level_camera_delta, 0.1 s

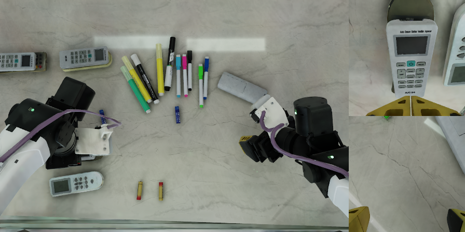R 179 783 121, -45 82 36, 74 13 66, 66. L -250 752 77, -21 98 -4, 11 -2 -99, 0. Camera 847, -1 98 20, 100 1 0

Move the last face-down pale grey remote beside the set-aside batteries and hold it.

R527487535515469517501 L500500500500500500500
